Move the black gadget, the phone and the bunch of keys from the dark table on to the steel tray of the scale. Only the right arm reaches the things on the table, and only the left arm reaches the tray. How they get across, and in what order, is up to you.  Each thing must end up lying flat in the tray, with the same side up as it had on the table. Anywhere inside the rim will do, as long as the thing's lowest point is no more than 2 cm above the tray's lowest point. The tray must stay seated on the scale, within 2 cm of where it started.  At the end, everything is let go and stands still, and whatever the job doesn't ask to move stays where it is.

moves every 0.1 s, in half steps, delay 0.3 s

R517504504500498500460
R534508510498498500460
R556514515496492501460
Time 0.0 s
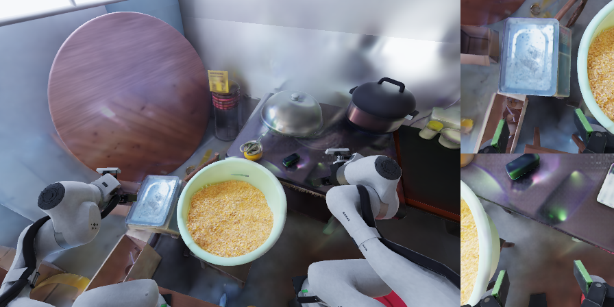C547 R601681371496588547600499509088e599639221 L384683355500588547600496507087e411639208

R563514520492486499468
R565514519488480498478
R561514518485474496487
R561514518486472498500
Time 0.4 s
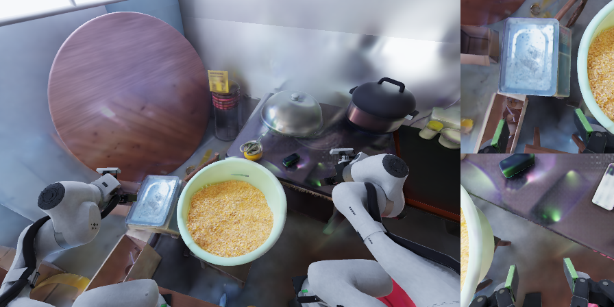C547 R609683372494589545599499514060e600636224 L384683355500588547600496507087e411639208

R565514515486472498500
R565514515485472496500
R561514518485474494500
R563516518485474492500
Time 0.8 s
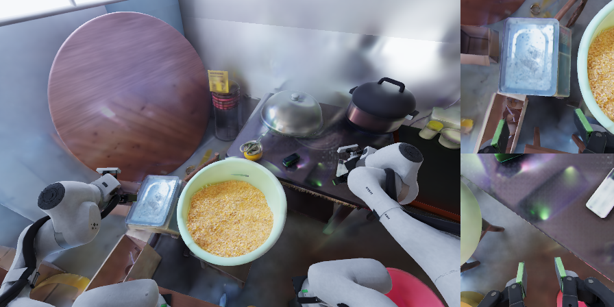C547 R623686376489593535595499532043e606627235 L384683355500588547600496507087e411639208

R563516518485472492500
R563516518485472492500
R565516517487472492500
R565518515489474491500
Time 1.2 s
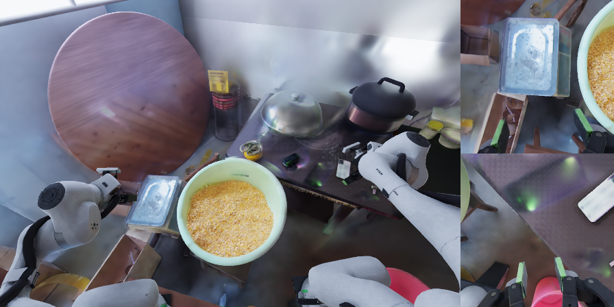C547 R636690379488597522586499551042e611620248 L384683355500588547600496507087e411639208

R563518516489474491500
R563520516488472489500
R563520518488472489500
R565522517488474487500
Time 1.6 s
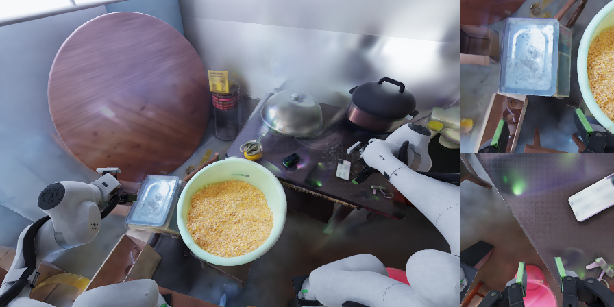C547 R649694382491599511573499568042e613616262 L384683355500588547600496507087e411639208

R565520515490474487500
R561522518490472487500
R563526518492472487500
R563528518492474487500
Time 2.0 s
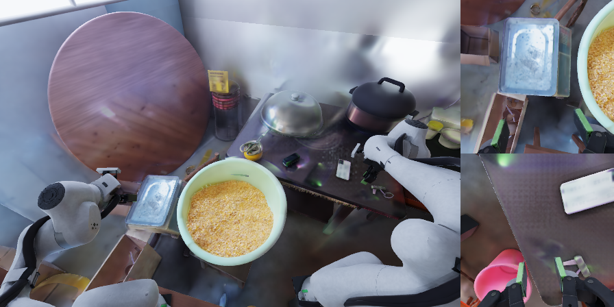C547 R662699385498600502558500582042e613613276 L384683355500588547600496507087e411639208

R561528516494474487500
R557530517494476489500
R552530515497480490500
R532520512499488494500
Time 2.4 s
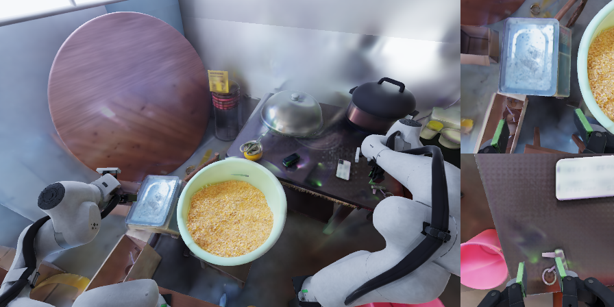C547 R675704388509600496539500592042e610612289 L384683355500588547600496507087e411639208

R525518509499494496500
R525518507
R527522506500496498500
R517518510
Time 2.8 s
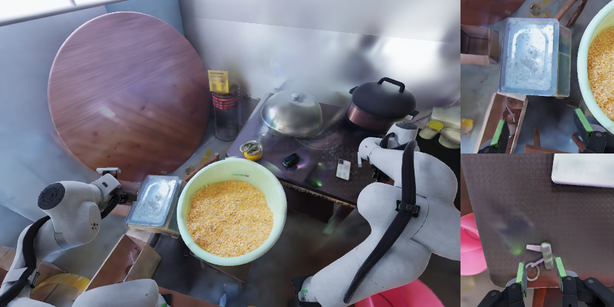C547 R684709391515599495528500596042e607613299 L384683355500588547600496507087e411639208

R511512507
R514512502
R511510505
R507510505
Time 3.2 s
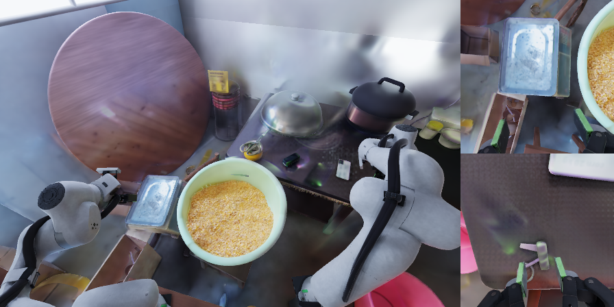C547 R688713392516599495526500597042e605614304 L384683355500588547600496507087e411639208

R509510505
R510512503
R506510503
R503506504
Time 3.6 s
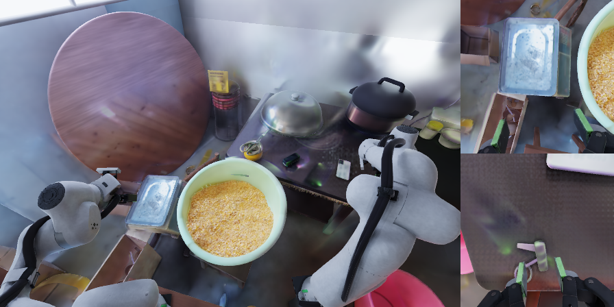C547 R690715392516599495526500597042e604615307 L384683355500588547600496507087e411639208

hold
hold
hold
hold
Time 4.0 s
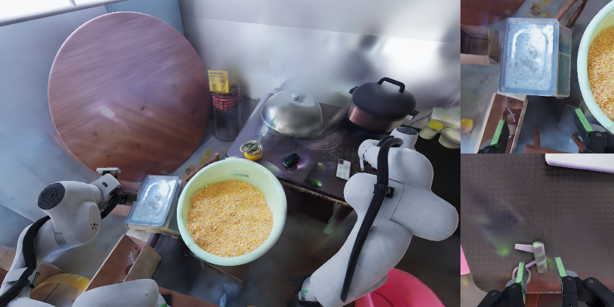C547 R691717392516599495526500597042e604616309 L384683355500588547600496507087e411639208

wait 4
R498514500
R496526503500498498500
R498524502
R498518500
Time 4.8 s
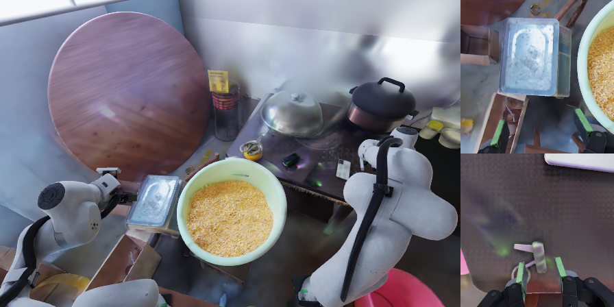C547 R691717392516599495526500597042e604616310 L384683355500588547600496507087e411639208

R500514498500498502500
R500518500
R500516502
R498512502
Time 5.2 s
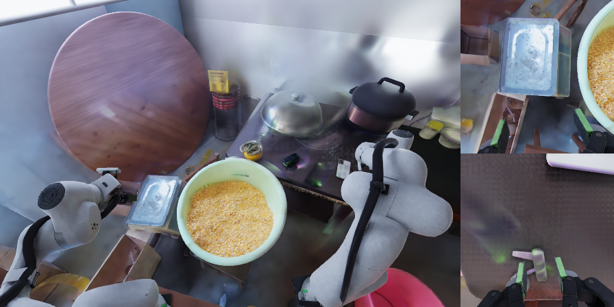C547 R690721393517598495524500597042e603617312 L384683355500588547600496507087e411639208

R498512498
R500516498
R500514500
R500506502502500500460
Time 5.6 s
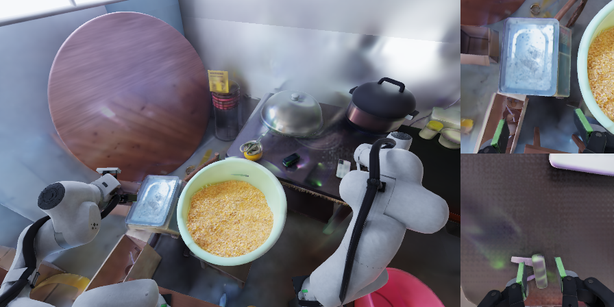C547 R690725393517598495524501597042e603617314 L384683355500588547600496507087e411639208

R500500500502500500460
R498500498500500500462
R496500499500500500472
R498498498500500500481
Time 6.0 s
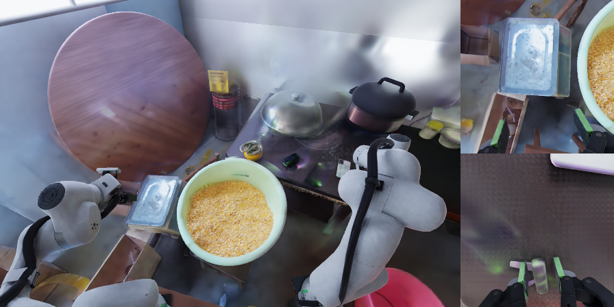C547 R691727393517598496524500597034e603618315 L384683355500588547600496507087e411639208

R500498498500500500482
R500498498500500500482
hold
hold
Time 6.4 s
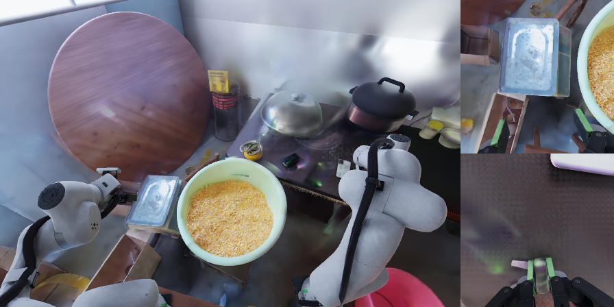C547 R690727393517598496524500597019e603618314 L384683355500588547600496507087e411639208

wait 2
R498482500 L511500505
R496464501 L519502508
R478446501500504500490 L532504514498496500500
R464444499500508500490 L537506517498494498500
R466462501498506500490 L528504514
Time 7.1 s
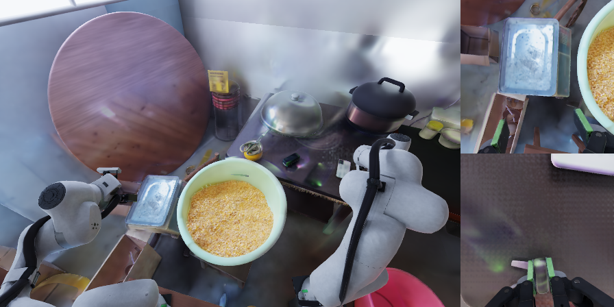C547 R690724393517598496524500597018e603617312 L385682355500588547600497507087e411638208

R462474499498514500490 L528502514496494499500
R451478498500524498490 L537504517494490499500
R432474503500530498490 L547506522490486501500
R433478499500534500490 L545506522490482499500
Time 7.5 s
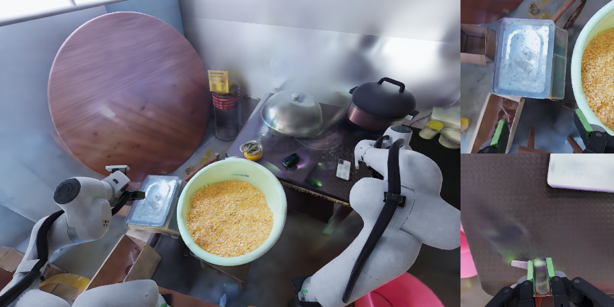C547 R684715393516599495529500596018e605614303 L392683358499589545599496510087e411636210

R439484500500536500490 L541504519488480498500
R434486505500536500490 L541504519488480498500
R434486501500536500490 L541504521488480498500
R439490500500536500490 L541506521487480496500
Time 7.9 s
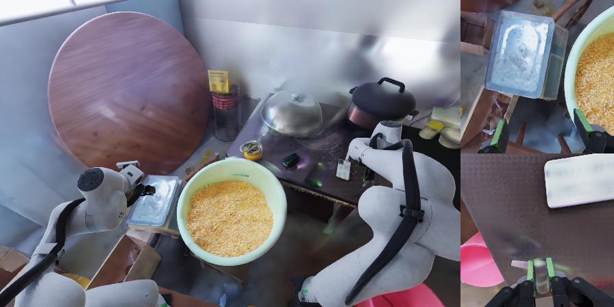C547 R671710393515598491551500586018e606613296 L401685362495592539598497521087e413631217

R437492500500536500490 L541506519487478496500
R437492500500536500490 L541504521487478496500
R436492503500536500490 L543504520487480496500
R436492503500536500490 L543506520487480494500
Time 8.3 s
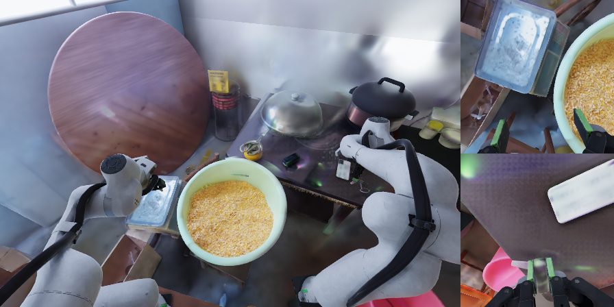C547 R657708393512598488573500569018e607612293 L409686366492595530593497536087e416625226

R432494503498532500490 L543506522487478494500
R430494501500528502490 L547506522487478494500
R438494502500522502490 L541504521489480495500
R439496500500522500490 L541506521489480493500
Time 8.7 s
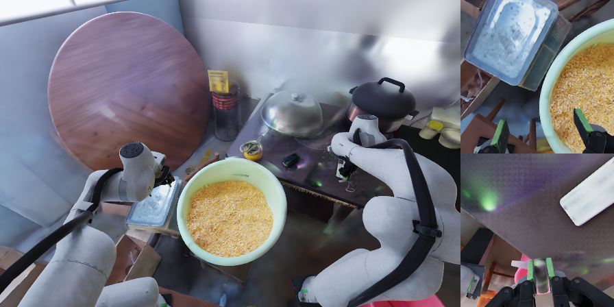C547 R644706394509598484589499546018e606612291 L418688370492598520586497551087e418620237

R434496501500526500490 L545508520489478491500
R434498503500524500490 L541506521491480491500
R436496503500524502490 L541506521491480493500
R436496503500526502490 L545506518491478491500
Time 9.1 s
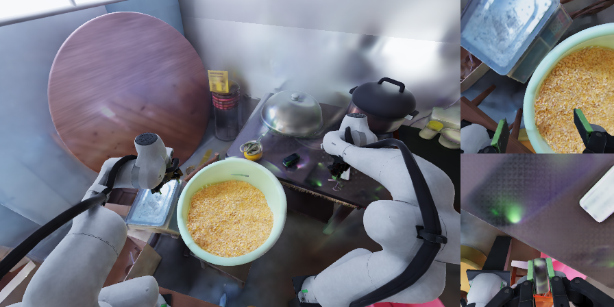C547 R630705394506598483596499529018e605612290 L427689374494599511577498564087e418616247

R436496503500522502490 L545506520491480491500
R436498501500522500490 L539506523491480491500
R434500501500526500490 L543506520490478489500
R436498503500524500490 L545506518491482491500
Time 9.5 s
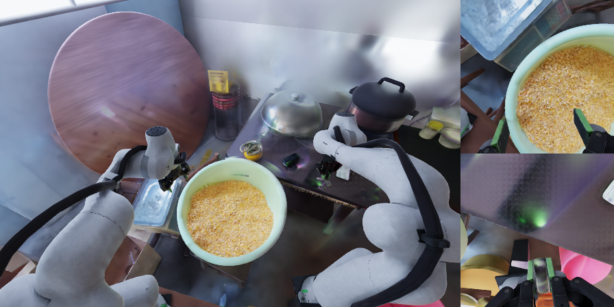C547 R617704395502598482599499511018e604611289 L437691378499600504566498575087e418614257

R436498503500524502490 L543508518493482491500
R434498503500526502490 L545506520492478489500
R436500503500522502490 L543506520492480489500
R434500503500522500490 L541508523494480489500
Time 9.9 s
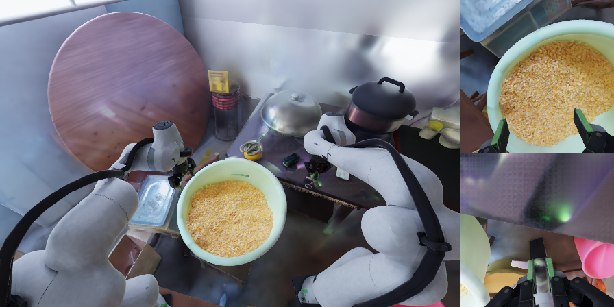C547 R604704395500598482600499492018e603611289 L445692382506600498554498584087e416613267

R436502503500526502490 L545508522494478489500
R436500505500524500490 L543508518494480489500
R436502505500524500490 L545506520496480488500
R432502505500526502490 L547506522496478486500
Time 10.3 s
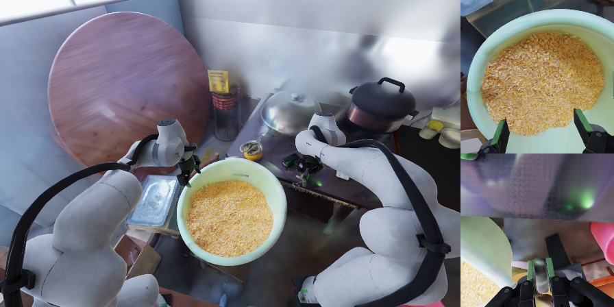C547 R590704395496598483597499474018e601611289 L454694387515599495539499592087e414613274

R436502505500524502490 L545508518496482488500
R436502505500524500490 L543508518496482488500
R434502507500526500490 L547508520498478486500
R434502507500522500490 L547508516498480488500
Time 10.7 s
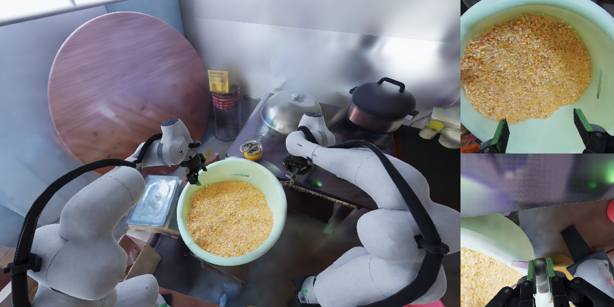C547 R577703395493598484590500456018e599611290 L464695391524597495525499597087e413613280

R440502506500526502490 L543508516499482490500
R440502504500534502490 L543506518498480488500
R434502503500536500490 L547508518498482488500
R430504503500536500490 L547510516499486490500
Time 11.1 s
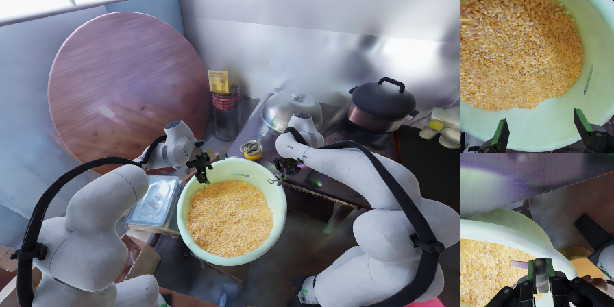C547 R564704396490599486580499440018e597611291 L473697394533594497510499600087e412614284

R430504505500536502490 L547508516499490494500
R432502505500536502490 L547506516501492494500
R430502503500536500490 L544506514501494496500
R428504504500536500490 L542508512
